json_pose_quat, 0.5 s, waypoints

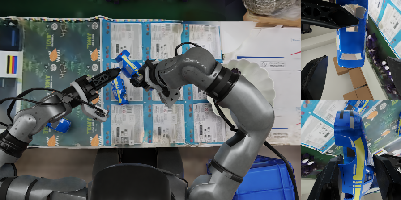R 284 1 212, 14 45 -88, -74 64 21, 37. L 285 66 225, 54 -79 -29, -1 34 -94, 73. Camera 143 3 872, 12 -5 -99, 0 -100 5
{"right": {"position": [0.284, 0.001, 0.212], "rotation": [0.157, -0.379, 0.893, 0.186], "gripper": 0.037}, "left": {"position": [0.285, 0.066, 0.225], "rotation": [0.229, -0.165, 0.787, -0.549], "gripper": 0.073}}

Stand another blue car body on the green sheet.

{"right": {"position": [0.284, 0.001, 0.211], "gripper": 0.000}, "left": {"position": [0.283, 0.062, 0.230], "rotation": [0.231, -0.155, 0.784, -0.555], "gripper": 0.074}}
